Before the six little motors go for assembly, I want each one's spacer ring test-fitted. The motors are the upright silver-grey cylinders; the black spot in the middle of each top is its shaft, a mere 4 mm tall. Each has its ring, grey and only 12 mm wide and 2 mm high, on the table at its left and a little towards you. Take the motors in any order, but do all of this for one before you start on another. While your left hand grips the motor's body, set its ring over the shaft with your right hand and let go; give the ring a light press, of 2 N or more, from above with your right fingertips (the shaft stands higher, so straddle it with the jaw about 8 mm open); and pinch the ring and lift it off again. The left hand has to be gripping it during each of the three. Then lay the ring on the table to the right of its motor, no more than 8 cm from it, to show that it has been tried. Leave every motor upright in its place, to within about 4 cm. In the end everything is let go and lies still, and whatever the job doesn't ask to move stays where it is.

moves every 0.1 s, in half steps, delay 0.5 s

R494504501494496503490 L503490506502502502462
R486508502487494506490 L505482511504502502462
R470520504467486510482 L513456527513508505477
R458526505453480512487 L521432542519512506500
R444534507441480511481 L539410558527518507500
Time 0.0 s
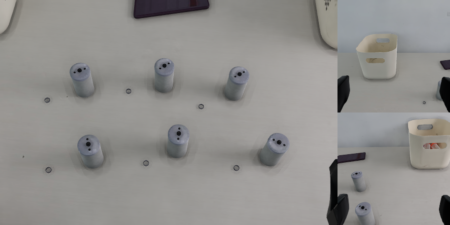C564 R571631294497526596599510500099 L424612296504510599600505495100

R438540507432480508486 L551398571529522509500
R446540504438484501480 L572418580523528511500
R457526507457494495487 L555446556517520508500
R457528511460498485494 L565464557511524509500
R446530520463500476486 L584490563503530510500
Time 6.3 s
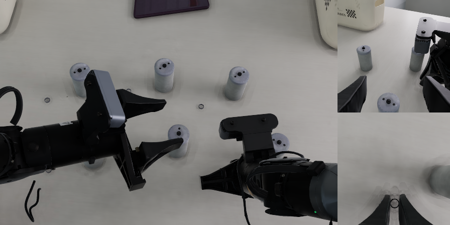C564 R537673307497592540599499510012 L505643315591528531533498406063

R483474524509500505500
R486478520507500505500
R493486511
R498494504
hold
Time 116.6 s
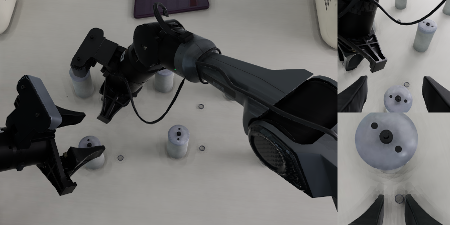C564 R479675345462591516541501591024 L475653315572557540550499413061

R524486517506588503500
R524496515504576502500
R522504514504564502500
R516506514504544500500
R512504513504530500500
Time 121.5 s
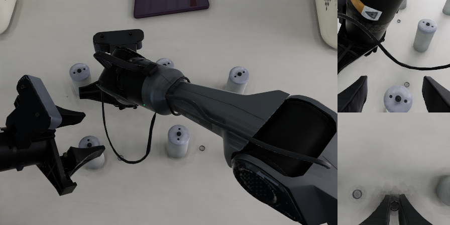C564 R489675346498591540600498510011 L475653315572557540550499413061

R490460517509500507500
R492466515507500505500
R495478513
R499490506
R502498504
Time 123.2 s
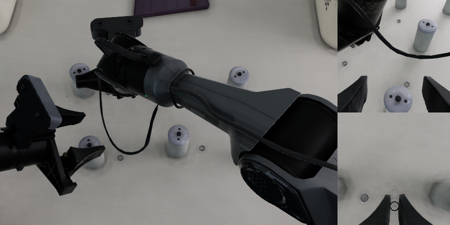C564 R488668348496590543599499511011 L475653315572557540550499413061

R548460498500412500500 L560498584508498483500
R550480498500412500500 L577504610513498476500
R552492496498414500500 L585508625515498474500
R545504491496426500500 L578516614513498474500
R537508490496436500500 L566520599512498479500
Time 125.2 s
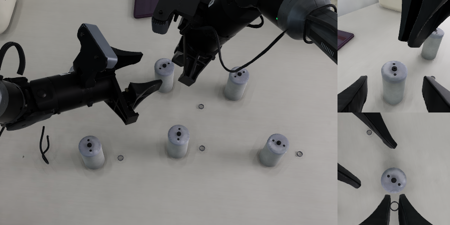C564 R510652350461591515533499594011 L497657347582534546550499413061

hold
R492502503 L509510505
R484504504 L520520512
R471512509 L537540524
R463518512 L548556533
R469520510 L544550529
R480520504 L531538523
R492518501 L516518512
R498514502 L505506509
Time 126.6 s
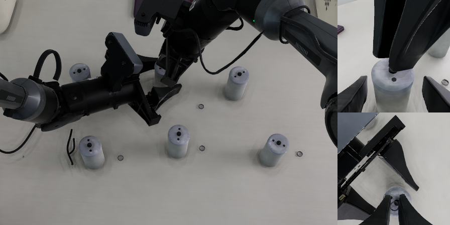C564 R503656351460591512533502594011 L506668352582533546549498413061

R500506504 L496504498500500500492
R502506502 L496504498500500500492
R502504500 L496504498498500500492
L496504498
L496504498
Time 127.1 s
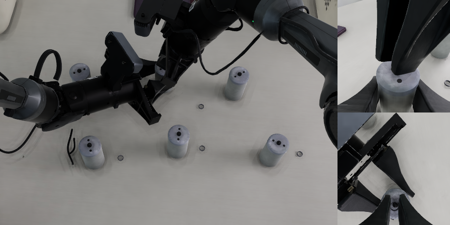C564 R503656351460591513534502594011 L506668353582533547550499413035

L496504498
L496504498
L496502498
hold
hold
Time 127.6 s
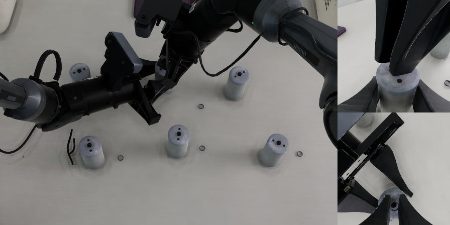C564 R504657352460591514534501594011 L506668353582533547550499413035

hold
R498502498
R498504498
R498506498
R498504498
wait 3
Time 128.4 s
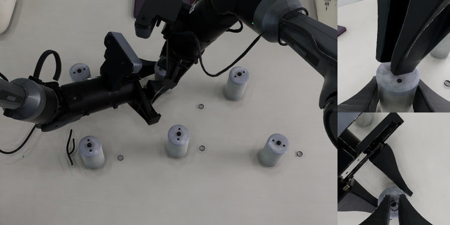C564 R504658352461591514534500594011 L506668353582533547550499413035

hold
R498500500
R498502500
hold
hold
hold
hold
R498500498
R498498498
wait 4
R500498500500502502508
R500498500500500500508
R500498500500500500505
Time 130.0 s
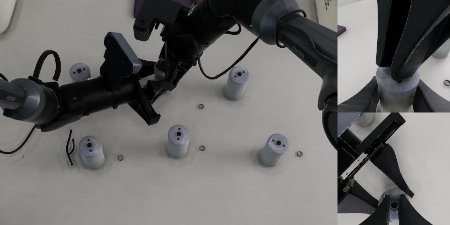C564 R503658351461591514533500594011 L506668353582533547550499413035

hold
hold
hold
R504492502
R508488501
R506484501
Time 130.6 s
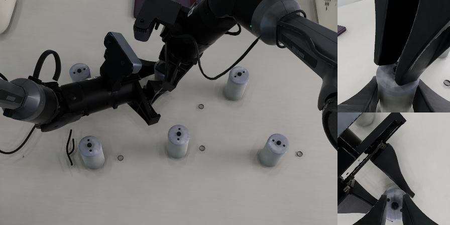C564 R503658351461591514533500594019 L506668353582533547550499413035

R504482500
R504488500
R504494502
R504500502502500500490
R504504500500500500490
R506512499500500500495
R506516499
R508518501
R508518503
R508516503
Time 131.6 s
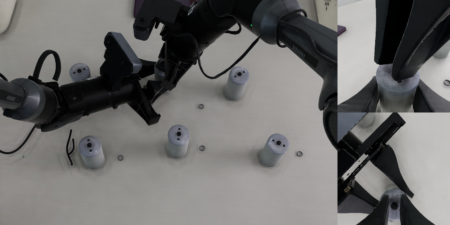C564 R503658351460591514533500594012 L506668353582533547550499413035

R508514503
R508516501
R508514501
R508514503
R508514501
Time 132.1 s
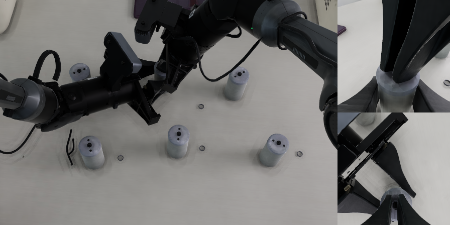C564 R503659351460590514533500594009 L506668353582533547550498413035

R508514501
R508514501
R506512501
R506512501
R506512501
R506512501
R506510501
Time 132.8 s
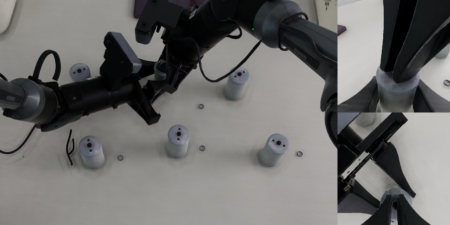C564 R503659351459590515533499594009 L506668353582533547550498413035

R506510501
R506510501
R506510501
R506510501
R506510501
R506510501
R502492500
R498472500
R496472498
R498474498
R496478498
R494480499
R492480499
R492480499
R492480499502498502516
R492482499502498502516
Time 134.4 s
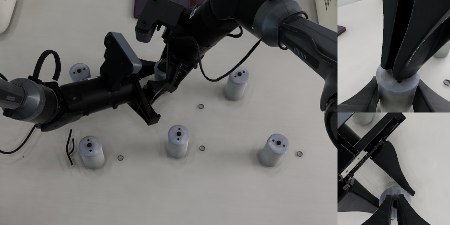C564 R504659351460591514534500594009 L506668353582533547550499413035

R494480501502498502508
R496482502
R494484503
R496488498
R498490496
R498494496
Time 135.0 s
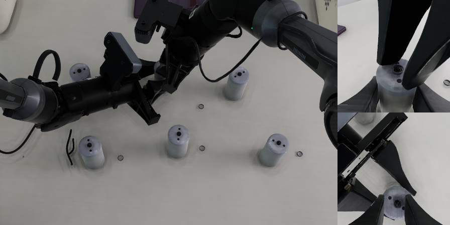C564 R504659350461591514534500594024 L506668353582533547550498413035

R498494498
R498494498
R498496500
hold
hold
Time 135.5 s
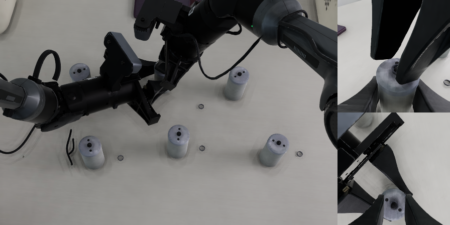C564 R503658351460590515534499594024 L506668353582533547550498413035

hold
hold
R502504500
R504508500
R504512500
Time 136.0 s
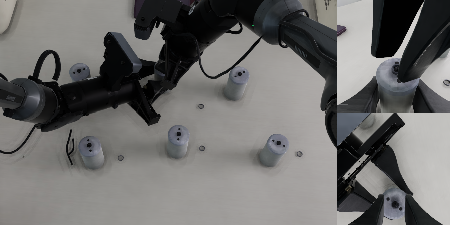C564 R503657351460590515533499594024 L506668353582533547550498413035

R504518498
R504520498
R504522500
R502520502
R502518502
R502516502
R502516502
R502516504
R502516502
R502514502
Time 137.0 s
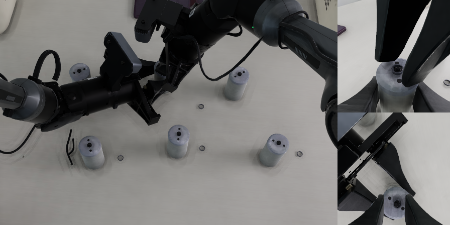C564 R504658351460591514533499594024 L506668353582533547550498413035

R504512502
R504506502498500498486
R502506502500500498486
R504506502500500498492
R502506500
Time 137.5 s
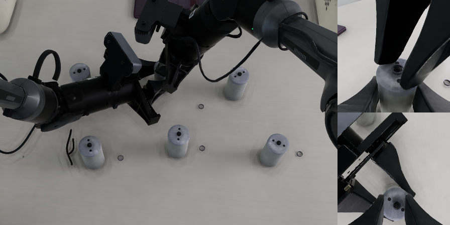C564 R503659351460590515533499594024 L506668353582533547550498413035

R502506500
R502506500
R500496500
R498486500
R498476498
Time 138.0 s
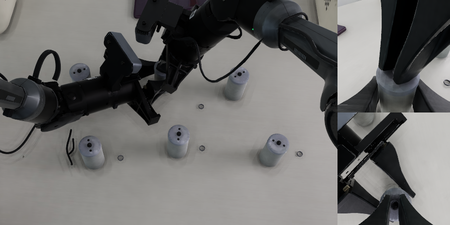C564 R503659351459590515533500594011 L506668353582533547550498413035

R498468498
R498462496
R498458498
R502460496
R505460495
R522466495
R535472492
R535478490
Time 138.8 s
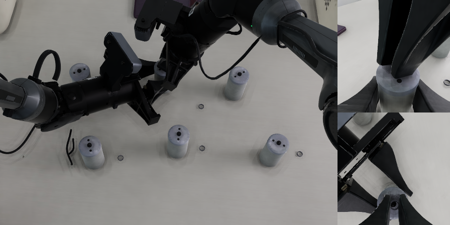C564 R504658351461591514534499594011 L506668353582533547550498413035

R525478491
R507476495503500506500
R498472496505500505500
R494472499505500505500
R494472499505500505500
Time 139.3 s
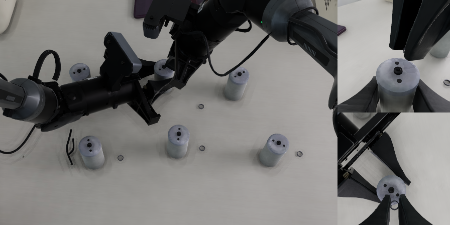C564 R508657351462592513534500594011 L506668353582533547550498413035

R494472501505500505500
R492472501505500505500
R494478501
R496486500
R498494500
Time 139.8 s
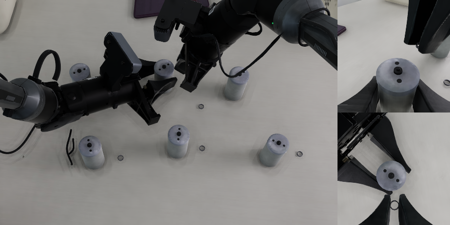C564 R511657350462592512533501594011 L506668353582533547550498413035

hold
hold
hold
R508502501497500494500 L502500500502500500528
R516502502495500489500 L502500500500500500528
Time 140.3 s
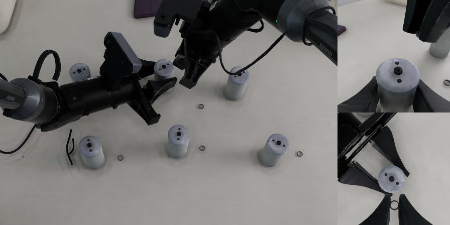C564 R510654350460591514533500594011 L506668353582533547550498413035

R529514507492500481500 L494484499502500500517
R539528507489502475500 L488466499
R532570502489500477500 L474428483500502500500
R520598500490500485500 L462394468500504502500
R508610499493500491500 L459386442495512511500
R502610500497498494500 L461396422492518517500
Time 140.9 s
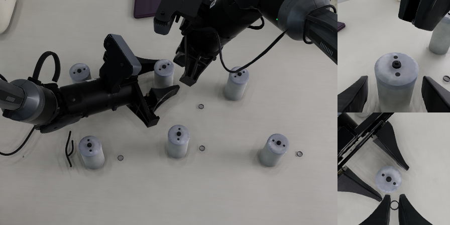C564 R511653351462591515534498594011 L505669352582535546550498413060

R498584500 L466418415490522521500
R496560498 L470432417489522523500
R496536498 L479450440492516517500
R496522496 L485464459493510511500
R497516494 L494478481498504504500
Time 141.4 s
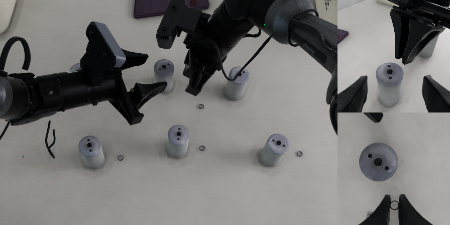C564 R516666351472595510534500594011 L498655345582540542546499411061

R497514494 L497484492
R497514494498500498513 L500486500
R497514494498500498513 L502486504
R497512494498500498508 L503486506
R500508496 L503484506
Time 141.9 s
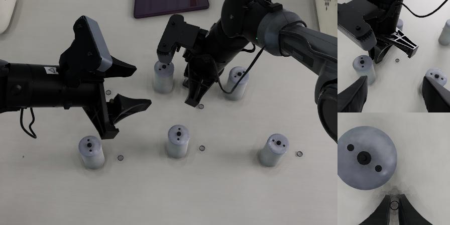C564 R516674352472595511534499594011 L493645331580553528534499406061

R500504498 L502486504
L502490504
L502492504
L500494504
L500496504
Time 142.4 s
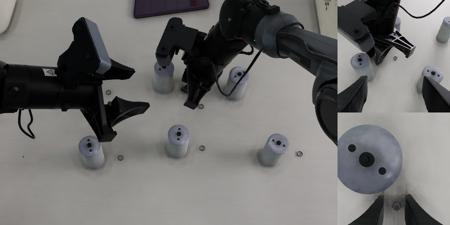C564 R516676351472596511533499594024 L493645330580554528534499406061

L502496504
L502496502
hold
hold
hold
R502488498500504500500
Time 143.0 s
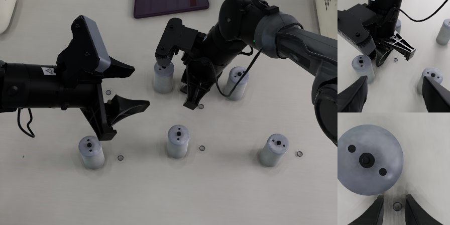C564 R516676351472596510534499594024 L493643330580553528534499406061

R502476496500508502500
R505452491500524502500
R509430487500538504500
R512430482503562506500
R516444478505578507500
R517466476507590507500
R518480478509594507500
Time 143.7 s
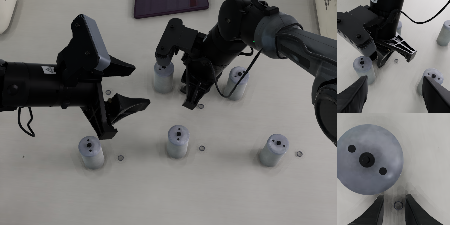C564 R516675350473596510537500593024 L493643331580553529534499406061

R516490480511594507500
R516498480511592507500
R514514484511576507500
R513526490509562507500
R508524497509540505500
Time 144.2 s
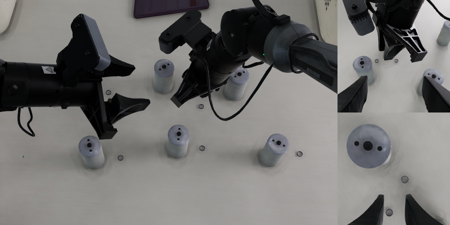C564 R518667345480596522575500566024 L493643331580553529534499406061

R504520500506526503500
R504512502504512502500
R502504502
hold
hold
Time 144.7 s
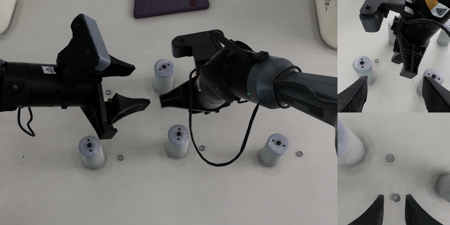C564 R521671340495594534598499517024 L493643331580553529534499406061

hold
R500502502
R500506502
R500512502
R500516502
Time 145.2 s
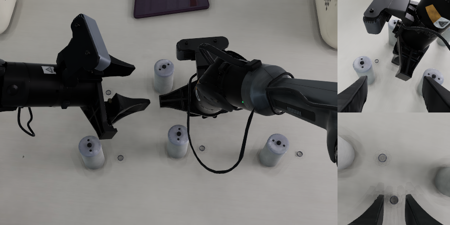C564 R521673340498593536600499509024 L493643331580553529534499406061

R500518500
R500516498
R502512498
R502508498
R502508496
R504508496
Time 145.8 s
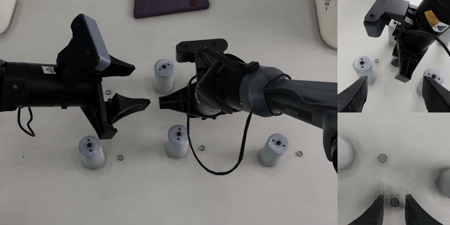C564 R521675340498593537600499509024 L493643331580553529534499406061

R503508494
R503508494
R503508494
R503508494
R503508494498500498485
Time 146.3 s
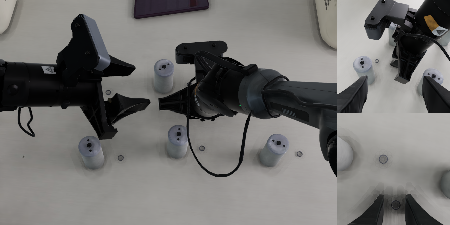C564 R521676340497593538600500509024 L493643331580553529534499406061

R504508496496500498485
R507508495496502498492
R509506495
R510506497
R508506497
R508494501
R508482503
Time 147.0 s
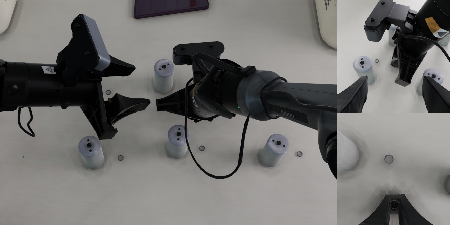C564 R520676340495592538599500511011 L493643331580553529534499406061

R508470503
R508458501
R507450505
R499444512
R492448519509500505500
R488456521509500507500
